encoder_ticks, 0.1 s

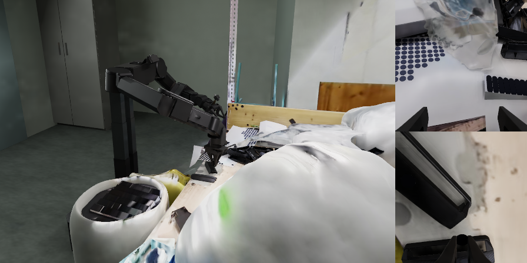R joints -82 27 113 -56 -70 45 58, 529 -231 56, -2 -12 -99, 99 -16 0, 9. L joints 9 -54 -31 120 48 22 -33, 416 248 134, 81 -30 -50, -34 -94 0, 59. Camera 984 -1733 795, -32 88 -34, 94 34 0
1112,2356,3337,1411,1252,2565,2709,9,2146,1437,1693,3414,2599,2299,1673,59

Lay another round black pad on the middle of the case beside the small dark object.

1094,2397,3343,1355,1299,2594,2689,4,2146,1437,1693,3414,2599,2299,1673,60
